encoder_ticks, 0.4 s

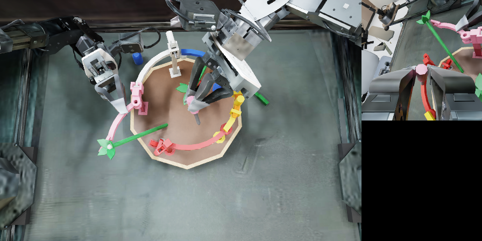R joints -40 11 0 60 75 -53, 135 -9 260, -54 64 -54, 81 22 -55, 13. L joints 57 31 18 -73 104 50, 148 130 158, -84 -55 1, -1 0 -100, 9. Camera 2 5 718, 22 1 -98, -1 -100 -1
1595,2173,2047,2733,2898,1439,13,2694,2402,2249,1219,3233,2613,9

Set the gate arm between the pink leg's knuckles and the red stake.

1638,2257,1907,2692,2833,1309,0,2694,2402,2249,1219,3233,2613,0
